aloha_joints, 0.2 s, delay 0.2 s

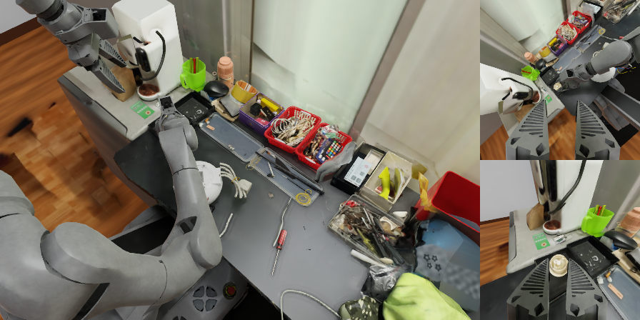R joints -40 -14 -58 -97 28 -51 9, 482 248 60, 32 69 -64, 91 -42 -1, 45. L joints -103 66 155 -139 -142 65 38, 370 236 340, 34 -2 -94, -64 -74 -22, 75. Camera 93 -467 955, 41 38 -83, 69 -72 1
[-1.796, 1.149, 2.701, -2.423, -2.485, 1.142, 0.657, 0.62, -0.700, -0.239, -1.012, -1.697, 0.482, -0.893, 0.150, 0.38]

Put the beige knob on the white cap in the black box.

[-1.796, 1.149, 2.701, -2.423, -2.485, 1.142, 0.657, 0.63, -0.700, -0.235, -1.029, -1.660, 0.467, -0.855, 0.156, 0.33]
